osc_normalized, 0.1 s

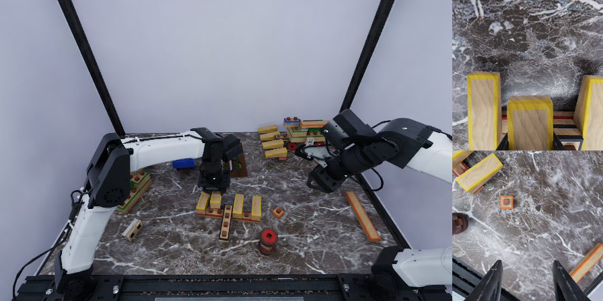R 210 -242 216, 40 22 -89, 66 -75 11, 42. L 278 43 75, 8 -5 -100, -7 -100 4, 31. Camera -179 3 660, 76 1 -65, 0 -100 -1

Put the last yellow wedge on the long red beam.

[0.000, 0.000, 0.000, -0.004, -0.004, 0.005, 0.12, -0.008, -0.008, -0.013, -0.003, 0.003, 0.004, 1.00]
